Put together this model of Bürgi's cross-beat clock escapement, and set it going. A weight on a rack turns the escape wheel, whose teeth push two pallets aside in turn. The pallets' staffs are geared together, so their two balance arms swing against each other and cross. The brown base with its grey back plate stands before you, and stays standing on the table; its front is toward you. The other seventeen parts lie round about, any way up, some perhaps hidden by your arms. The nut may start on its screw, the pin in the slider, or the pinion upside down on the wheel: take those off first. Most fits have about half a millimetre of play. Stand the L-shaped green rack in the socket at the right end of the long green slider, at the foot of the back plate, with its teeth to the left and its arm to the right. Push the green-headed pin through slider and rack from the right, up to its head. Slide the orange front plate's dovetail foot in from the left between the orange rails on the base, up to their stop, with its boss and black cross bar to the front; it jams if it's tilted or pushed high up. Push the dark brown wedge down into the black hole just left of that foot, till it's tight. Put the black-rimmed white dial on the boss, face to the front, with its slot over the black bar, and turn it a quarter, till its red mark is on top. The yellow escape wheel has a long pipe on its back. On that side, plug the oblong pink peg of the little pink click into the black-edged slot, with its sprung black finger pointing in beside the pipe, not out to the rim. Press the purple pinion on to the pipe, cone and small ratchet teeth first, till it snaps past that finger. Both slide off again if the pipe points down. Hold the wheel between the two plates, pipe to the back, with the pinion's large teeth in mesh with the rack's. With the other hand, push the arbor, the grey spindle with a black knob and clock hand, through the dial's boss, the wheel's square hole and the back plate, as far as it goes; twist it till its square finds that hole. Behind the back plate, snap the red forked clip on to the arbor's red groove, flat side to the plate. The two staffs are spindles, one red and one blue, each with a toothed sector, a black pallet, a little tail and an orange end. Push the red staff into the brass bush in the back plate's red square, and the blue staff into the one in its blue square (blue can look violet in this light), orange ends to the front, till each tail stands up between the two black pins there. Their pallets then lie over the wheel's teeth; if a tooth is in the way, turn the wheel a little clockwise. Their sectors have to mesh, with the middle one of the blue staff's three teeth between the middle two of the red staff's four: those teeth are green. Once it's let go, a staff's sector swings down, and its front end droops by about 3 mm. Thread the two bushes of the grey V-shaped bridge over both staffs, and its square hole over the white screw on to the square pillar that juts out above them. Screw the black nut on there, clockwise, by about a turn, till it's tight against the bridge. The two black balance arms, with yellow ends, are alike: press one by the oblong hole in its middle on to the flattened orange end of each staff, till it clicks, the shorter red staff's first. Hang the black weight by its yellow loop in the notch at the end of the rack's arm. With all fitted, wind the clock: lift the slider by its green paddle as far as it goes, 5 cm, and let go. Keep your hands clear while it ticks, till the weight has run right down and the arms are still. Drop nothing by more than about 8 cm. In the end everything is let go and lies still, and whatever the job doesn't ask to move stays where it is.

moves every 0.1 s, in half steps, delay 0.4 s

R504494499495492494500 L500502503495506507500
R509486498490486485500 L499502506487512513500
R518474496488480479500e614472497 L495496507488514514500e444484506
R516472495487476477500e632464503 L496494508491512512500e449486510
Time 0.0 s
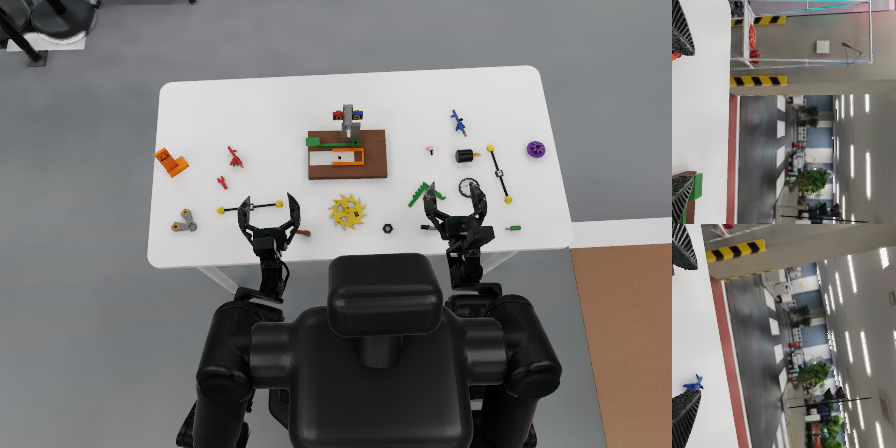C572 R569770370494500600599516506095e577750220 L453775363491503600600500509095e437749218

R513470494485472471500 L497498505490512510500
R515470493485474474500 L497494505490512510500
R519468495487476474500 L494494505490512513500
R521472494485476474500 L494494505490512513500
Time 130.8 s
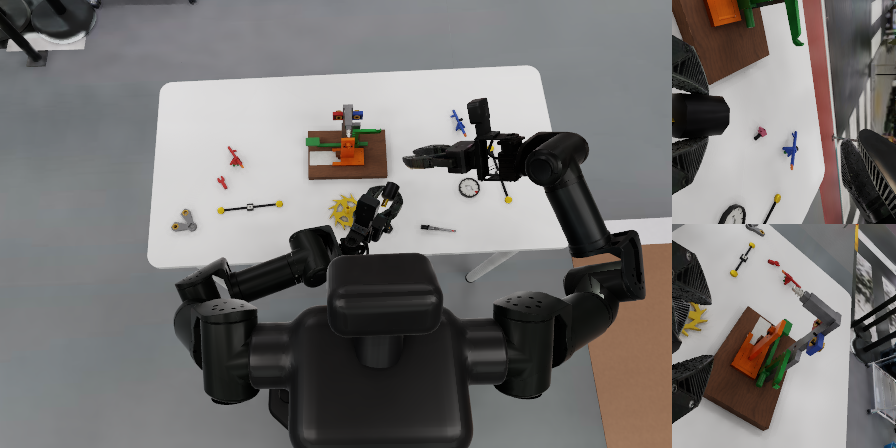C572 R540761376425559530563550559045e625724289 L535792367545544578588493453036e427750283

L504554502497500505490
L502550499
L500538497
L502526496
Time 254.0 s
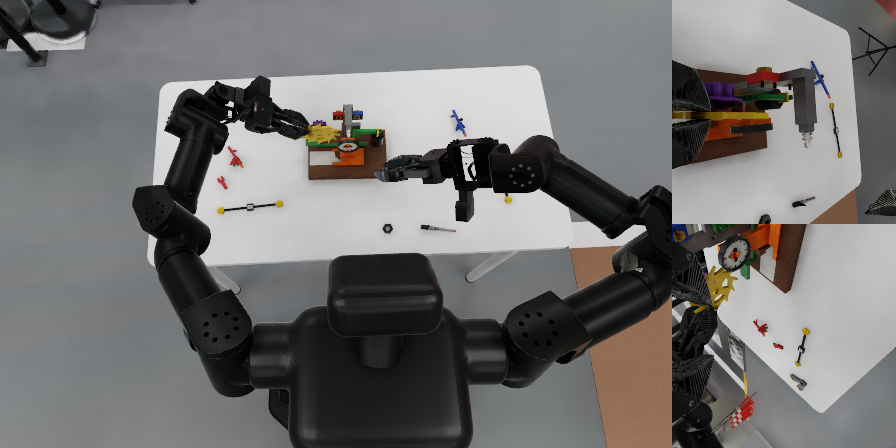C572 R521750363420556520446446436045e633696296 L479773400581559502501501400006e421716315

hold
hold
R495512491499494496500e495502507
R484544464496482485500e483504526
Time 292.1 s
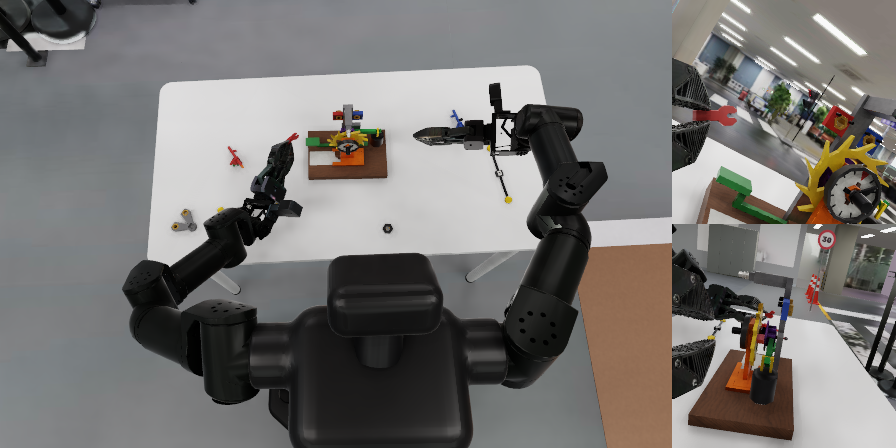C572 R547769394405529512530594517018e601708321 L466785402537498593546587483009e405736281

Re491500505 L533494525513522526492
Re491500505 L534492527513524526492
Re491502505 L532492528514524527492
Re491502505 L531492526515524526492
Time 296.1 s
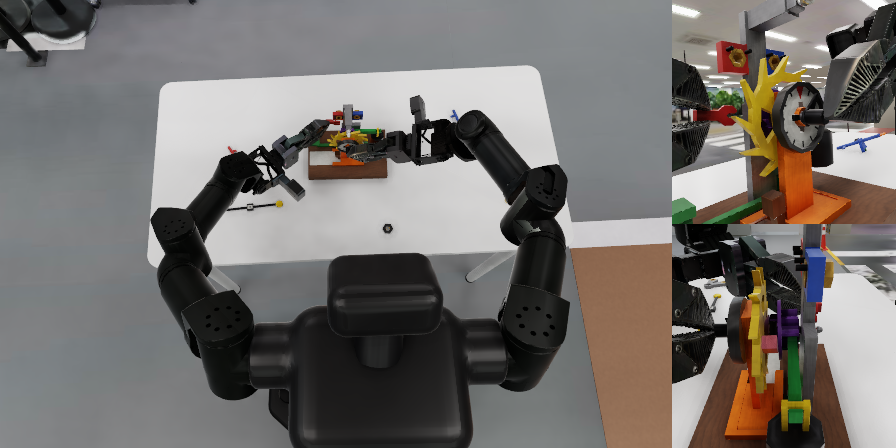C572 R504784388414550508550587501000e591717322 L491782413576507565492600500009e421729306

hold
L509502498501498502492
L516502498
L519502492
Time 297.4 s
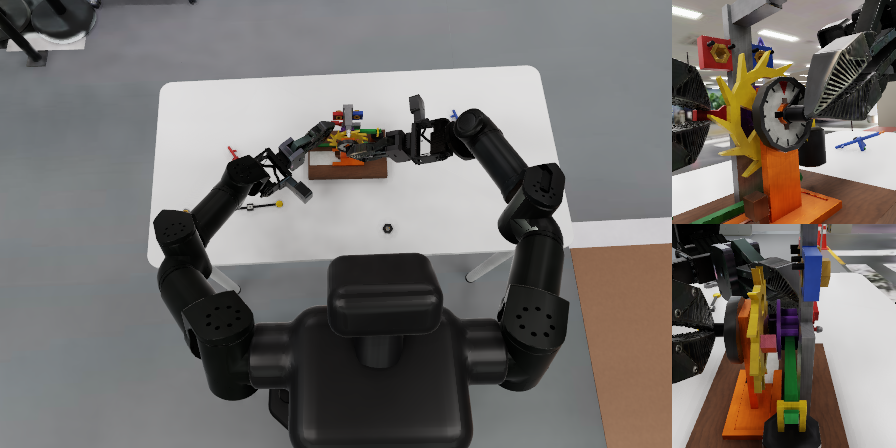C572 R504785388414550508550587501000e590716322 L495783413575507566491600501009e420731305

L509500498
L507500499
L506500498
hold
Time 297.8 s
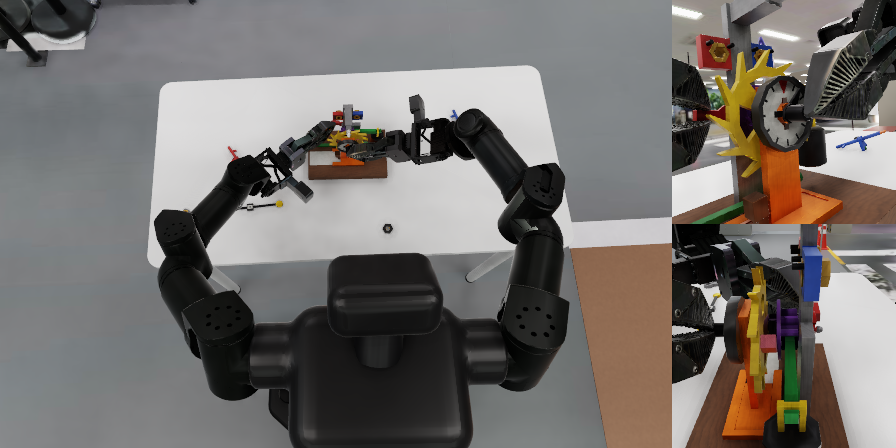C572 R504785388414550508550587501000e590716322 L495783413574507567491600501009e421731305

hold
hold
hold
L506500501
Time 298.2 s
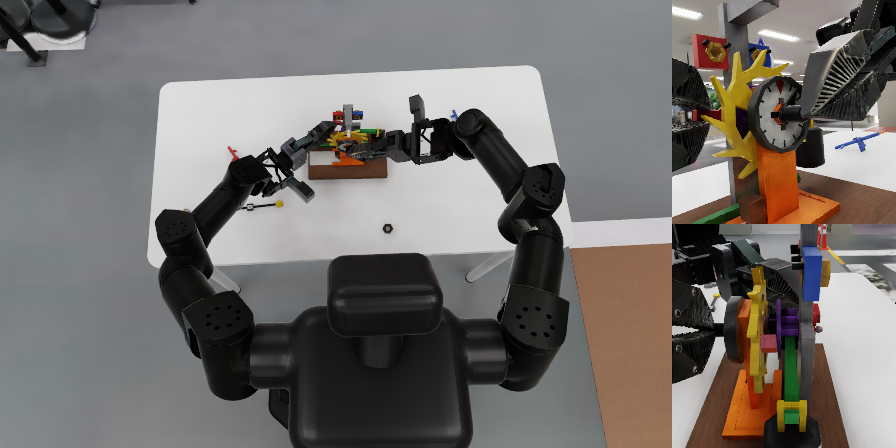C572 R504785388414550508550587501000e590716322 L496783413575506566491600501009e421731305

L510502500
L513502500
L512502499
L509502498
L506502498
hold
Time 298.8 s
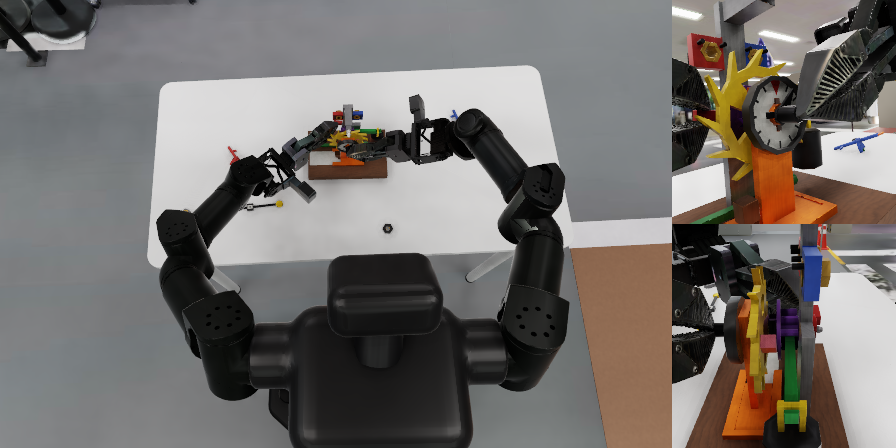C572 R504785388414550508550587501000e590716322 L497783413574506567491600501009e421731305

hold
hold
L502502499500500500514
L500502500500500500506
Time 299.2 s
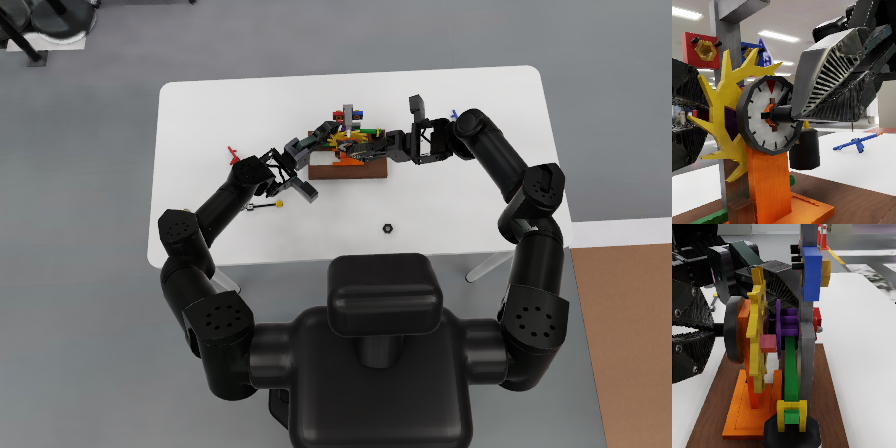C572 R504785388414550508550587501000e590716322 L498783413574506567491600501009e422731305

hold
hold
hold
hold
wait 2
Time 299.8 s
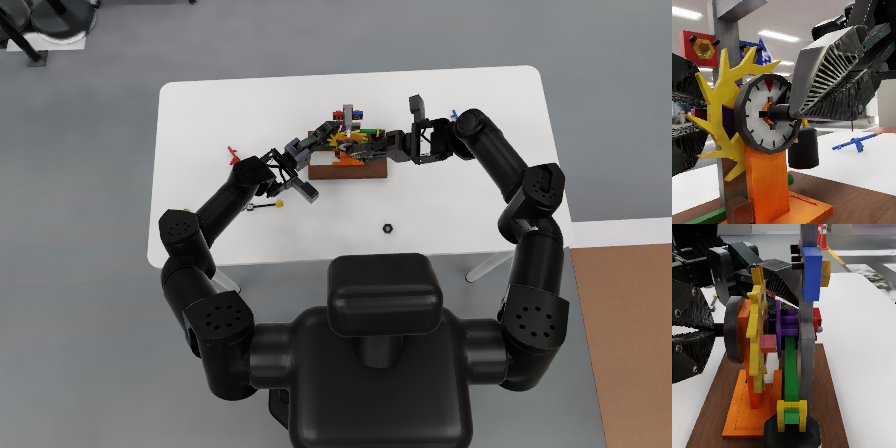C572 R504785388414550508550587501000e592716321 L498784413574506567491600501015e420731304

R509494488 L481498482
R518488478 L463496466
R543478477 L451500460498498504500
R559470481 L453496460
R552470485504508505500 L459496471496498508500
R534476486506512508500 L465502482491496515500
R529486475506510508500 L467498488490496516500
R527486479506512508500 L464500487489494519500
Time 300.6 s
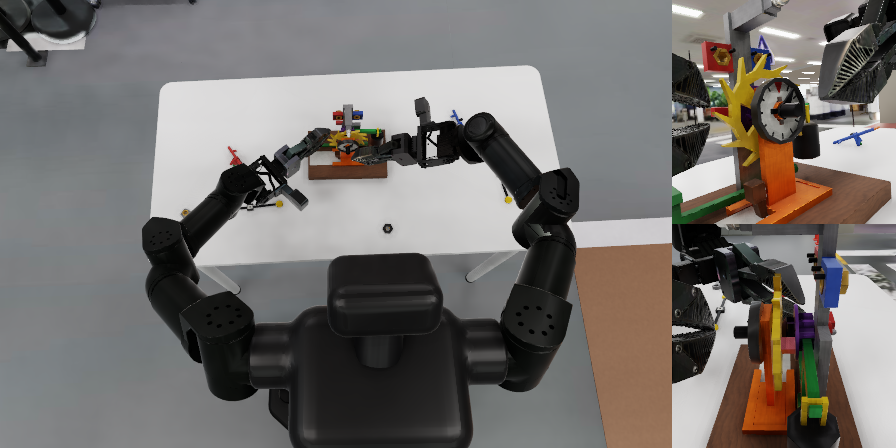C572 R510780383414550507550587501000e601717317 L489783406574508567489599500015e412729298

R525484480505512509500 L461496490491494517500
R525484477505510509500 L466494489491494517500
R525484480507512509500 L465496492491494517500
R525484480507512509500 L471494492492496516500
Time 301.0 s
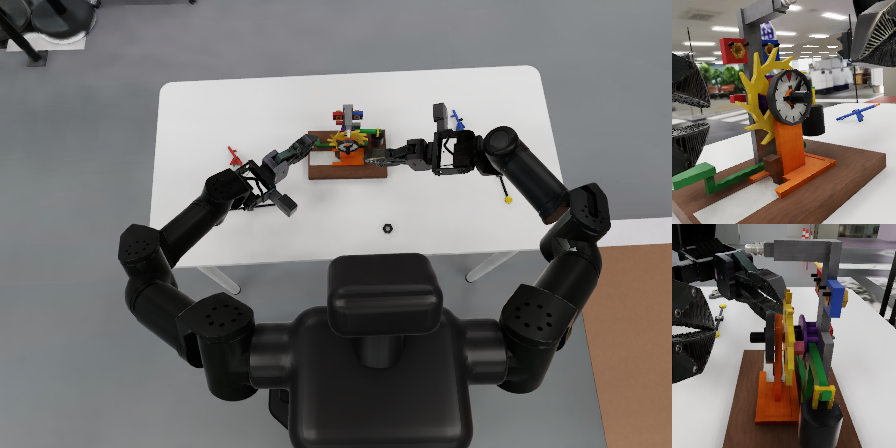C572 R516775381412544517545589502000e613718308 L480786402569524568476597491015e403724293

R525486477506510508500 L465496492491494517500
R525486480506510508500 L461496490489494519500
R525486480506512508500 L464496490491494517500
R524486479505512509500 L467496493492494516500
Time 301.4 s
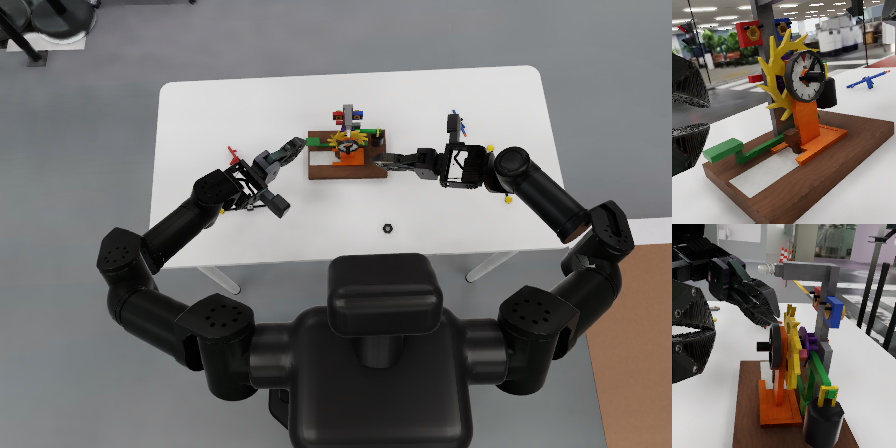C572 R520772377411536526538592503000e622718299 L473786400562538569463591483015e397719289

R524486479505510509500 L468498492491496517500
R525486480506510508500 L465496492491496517500
R525484480506512508500 L463496491492494519500
R524486479505512506500 L461498490490494520500
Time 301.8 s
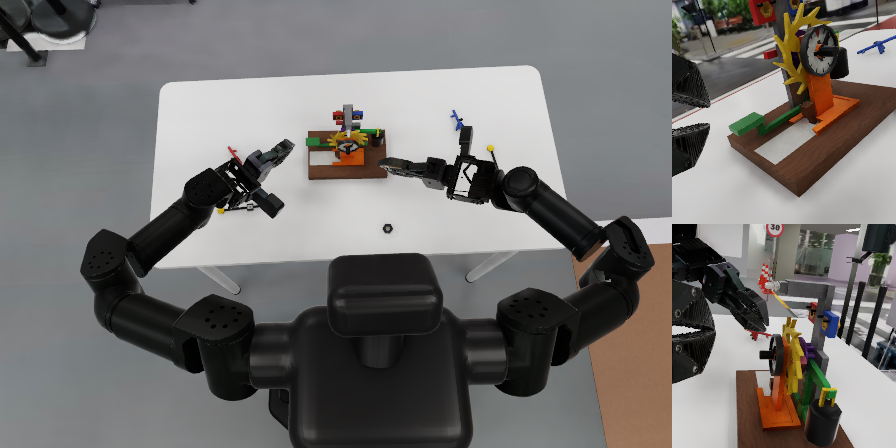C572 R524768374411529535532594505000e629716290 L465787397553551568452584474015e393714286

R524484476506512508500 L465498492491494517500
R527480476506512511500 L467496493492494516500
R518494481502506506500 L467498490491494517500
R507502492 L464498490489494519500
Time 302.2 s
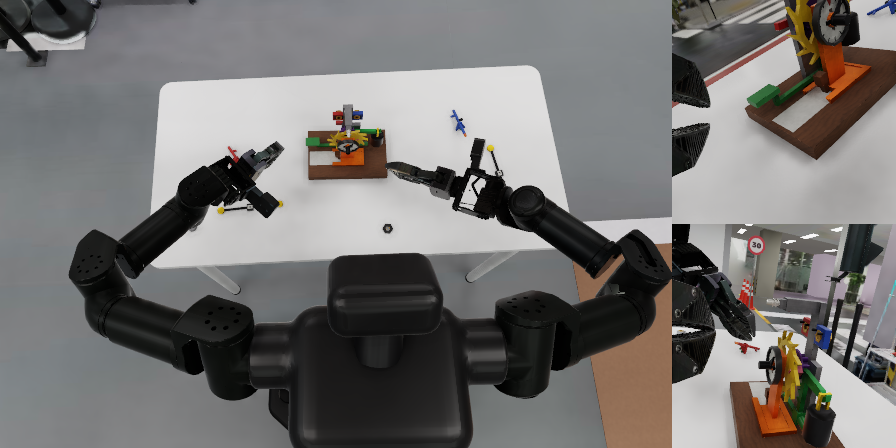C572 R529764370413521544527596507000e634714283 L456788395542564565442573465015e391711284

L463498491490494520500
L461500493490494520500
L464500490491496517500
L467500490492496516500
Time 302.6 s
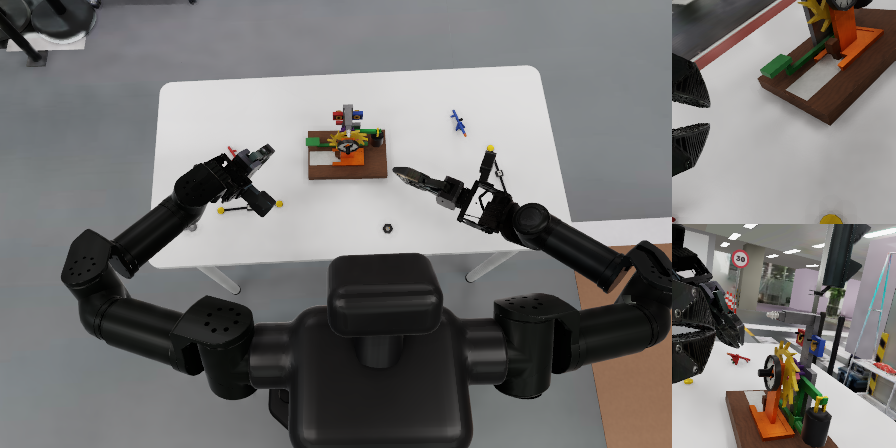C572 R532762367414516548523597509000e637711278 L448789392529574561434562457015e389708283

L464500490491494517500e502504499
L464502490489494519500e504506502
L464502490489494519500
L460502488489494521500
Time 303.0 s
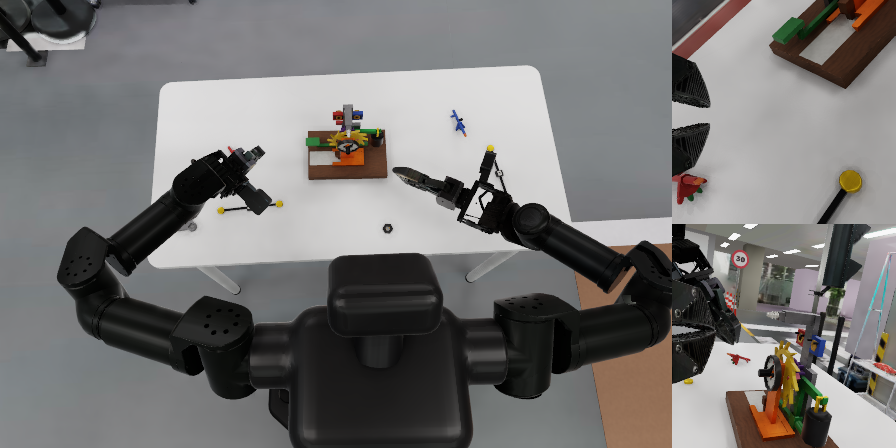C572 R532761367414516548522597509000e637711278 L440790390516581556428549450015e389707284

L459500489489494521500
L461502490488494520500
L476502496494496512500
L496498501
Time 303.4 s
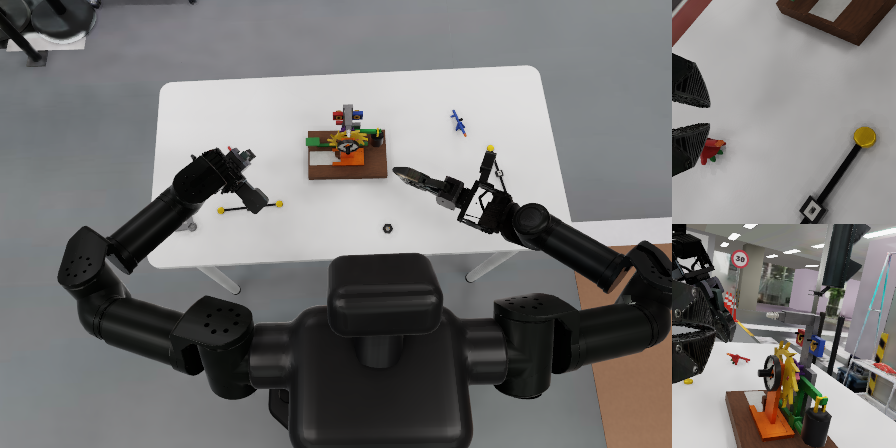C572 R532761367414516548523597509000e637711278 L431791387500587549425533443015e390707284

hold
hold
hold
hold
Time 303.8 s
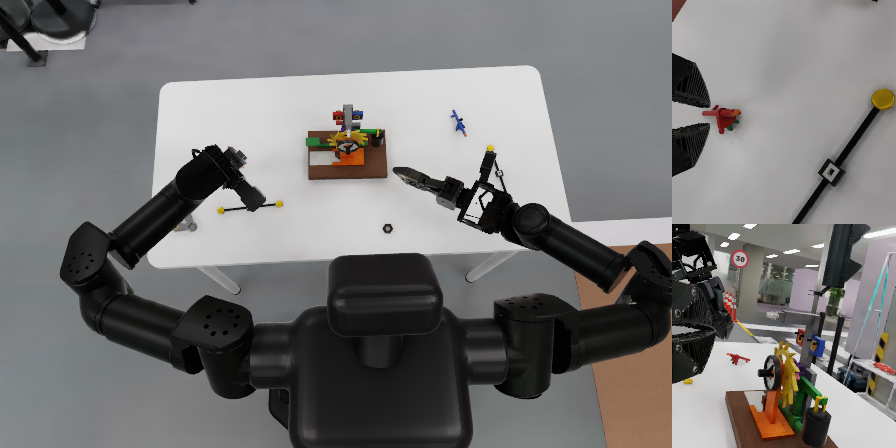C572 R532761367414516548523597509000e637711278 L426791386491589545424523439015e390708286

L500522510500500500506
L500540520500500500506
L500542516497500500505
L496532514
L496526514
L497524510
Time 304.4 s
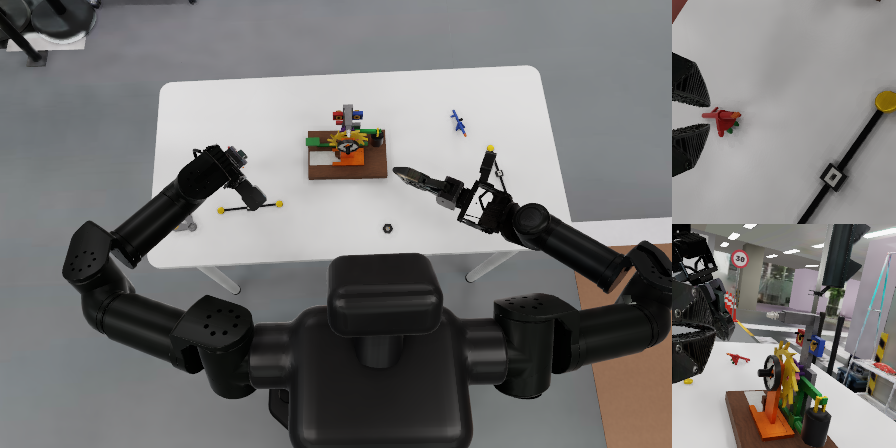C572 R532761367414516548523597509000e637711278 L427795388491589546424523440018e392709287

L499520508
L498516507
L499512506
L498514504
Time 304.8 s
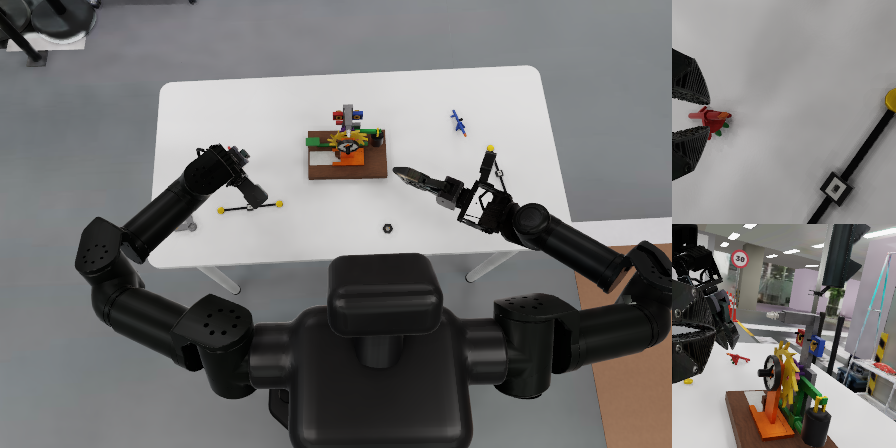C572 R532761367414516548523597509000e637711278 L426800391491589545424523439020e394711290

L501516504
L498516504
L500510503
L500504500
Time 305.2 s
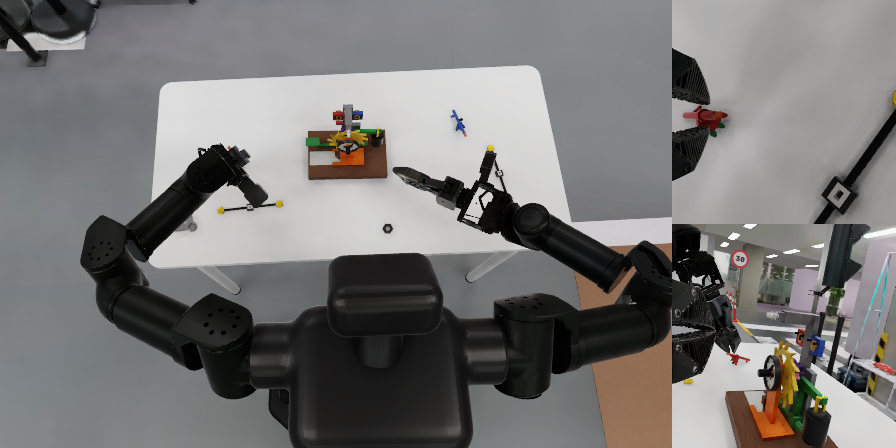C572 R532761367414516548523597509000e637711278 L426802393491589545424523439020e395713292

hold
hold
L502502499500500500479
L502502499500500500479
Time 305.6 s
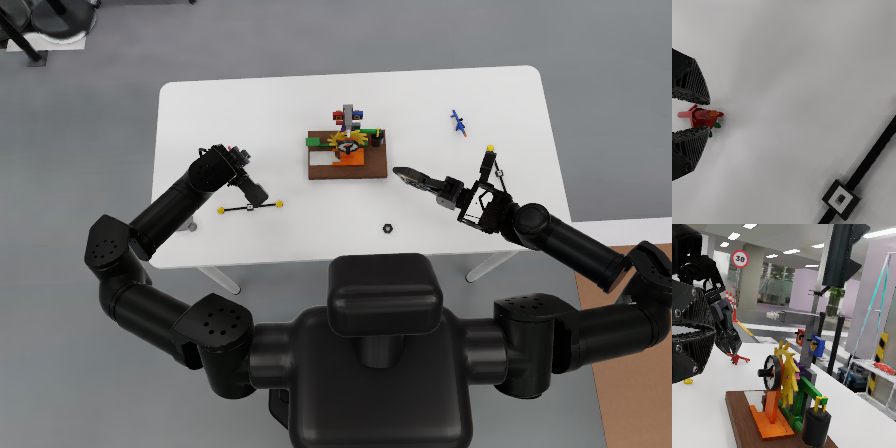C572 R532761367414516548523597509000e637711278 L425804393491589545424523439020e396713292

L503502500500500500487
L503500500502500499494
L500500500500500500494
L499500498500500500494
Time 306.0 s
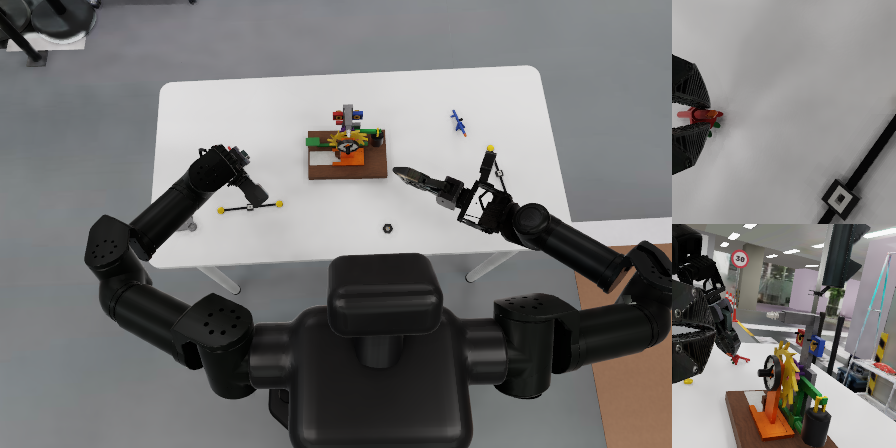C572 R532761367414516548523597509000e637711278 L425804393491589545424523439007e396713292

hold
hold
hold
hold
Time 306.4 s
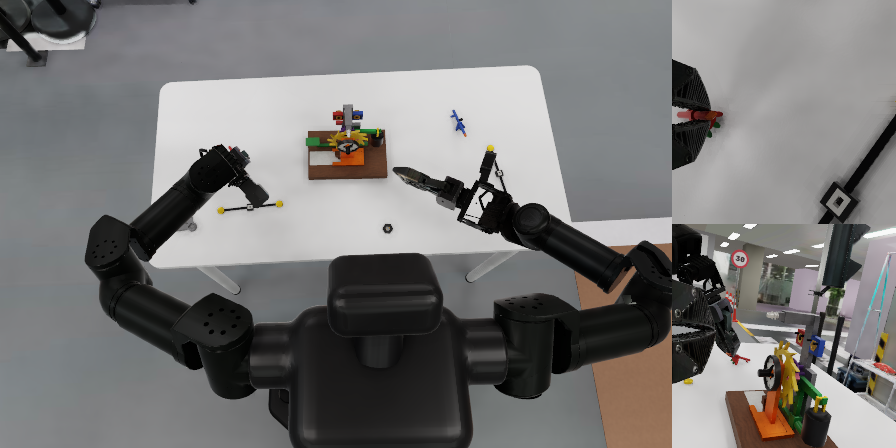C572 R532761367414516548523597509000e637711278 L426804393491589545424523440007e396713292

L497480500
L498460501
L509442505505500496494
L518438506507502492494
L523458500507502487494
L528474501508502484494
L532486495509502483494
L533486494511502481494
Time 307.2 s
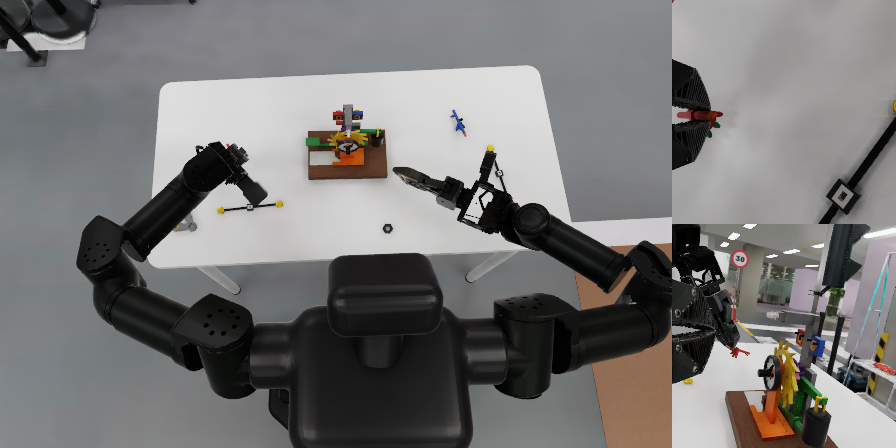C572 R532761367414516548523597509000e637711278 L427796392493589546424526440007e394711290

L532488492509502483494
L533486494509502483494
L533486494508502481494
L531486494508502481494
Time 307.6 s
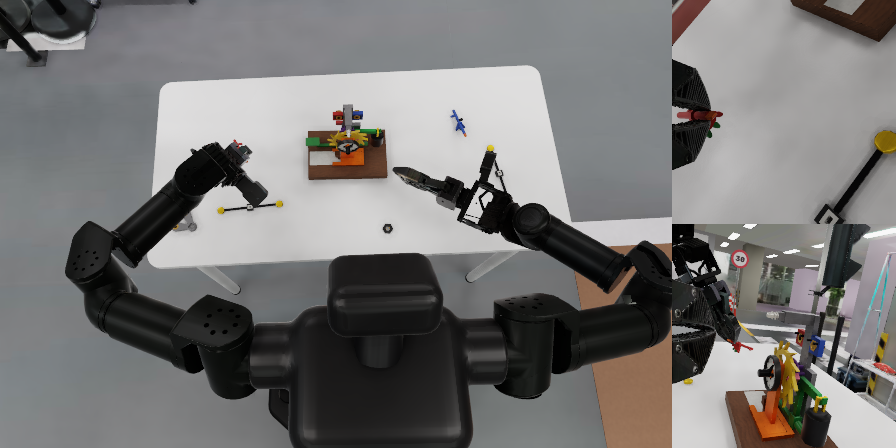C572 R532761367414516548523597509000e637711278 L433792392505585552428539443007e391709286

L532484495509502483494
L533486494509502483494
L533486494511502481494
L532486492510502480494
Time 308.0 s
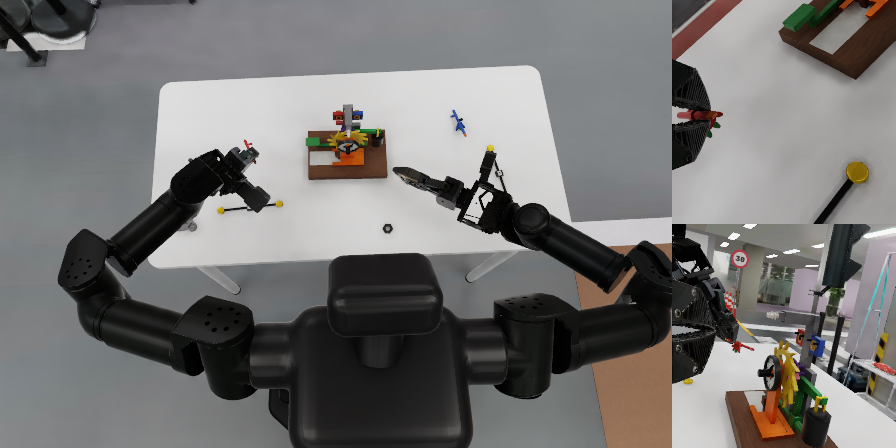C572 R532761367414516548523597509000e637711278 L440790390518580557433552447007e389708282

L532486492508502481494
L532486495509502483494
L533486494511502481493
L532486492510502480493
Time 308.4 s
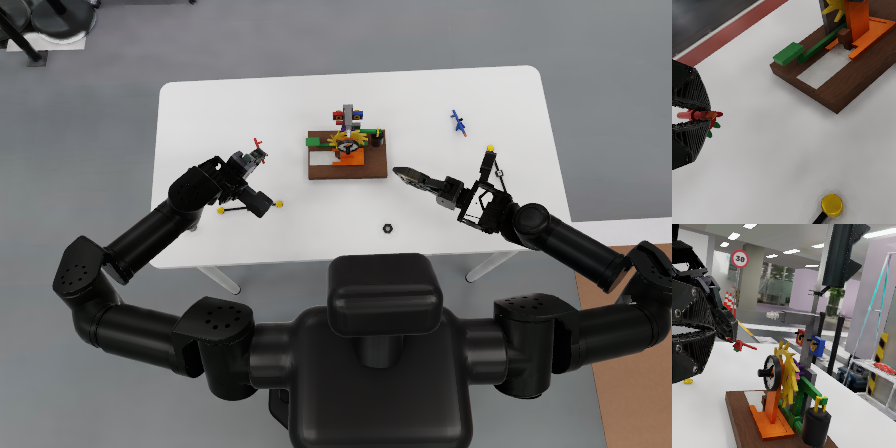C572 R532761367414516548523597509000e637711278 L447787389529573562441565452007e388708279

L531486491508502481494
L531486494509502483493
L532486492509502483494
L532488492508502481494
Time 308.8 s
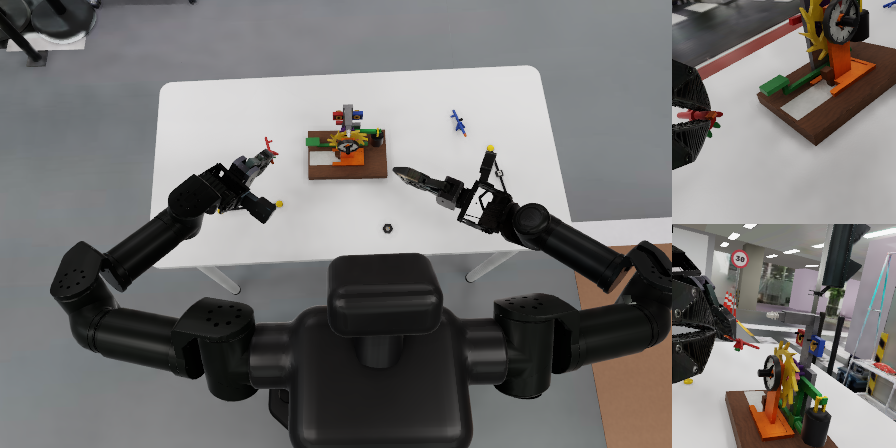C572 R532761367414516548523597509000e637711278 L454784388540563567450576458007e387708277

L531488494508502481494
L531490494508502484493
L532490492509502483494
L534490491508502481494
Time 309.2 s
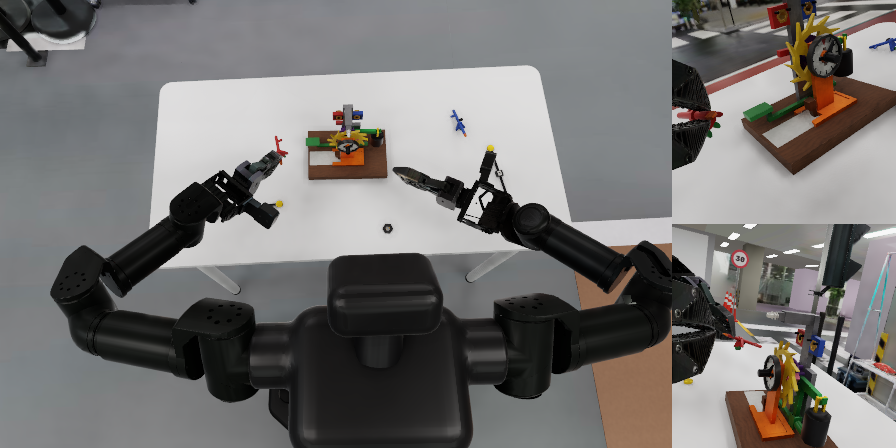C572 R532761367414516548523597509000e637711278 L460781386549552570461585464007e387709275

L534492491508502481494
L532490492508502481493e509526495
L534492491508502481493e509526495
L532488495510502480494
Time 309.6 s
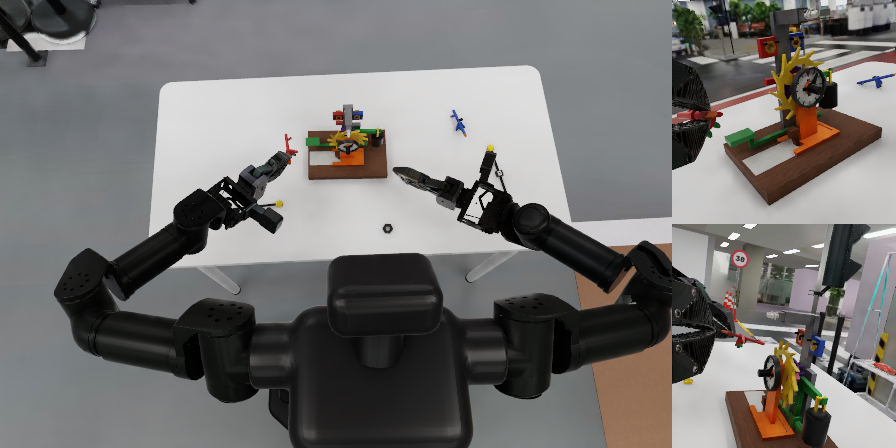C572 R532761367414516548523597509000e637711278 L467778385556540572472591471007e387711275

L531488494508502481494
L529490492508502481494
L532490492509502483493
L532492492509502483493
